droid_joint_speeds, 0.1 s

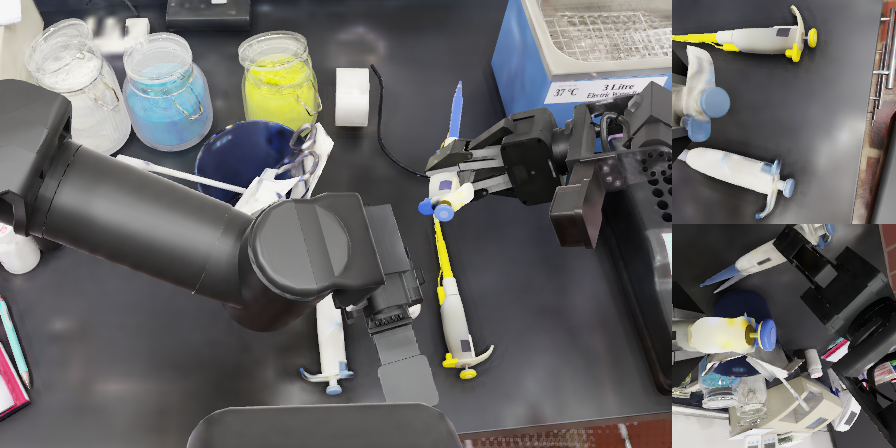R joints -71 -65 67 -97 -13 -38 48, 452 -134 227, 15 84 -53, 39 44 81, 20. L joints -112 17 -111 -124 2 32 -63, 356 -69 115, 29 -11 -95, -23 96 -18, 28. Camera 6 -1 864, 52 -2 -86, -1 -100 2

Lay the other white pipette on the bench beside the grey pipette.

[0.10, -0.05, 0.01, 0.21, 0.41, -0.56, -0.12, 1.00, -0.01, -0.25, -0.24, -0.15, -0.32, 0.39, 0.11, 1.00]
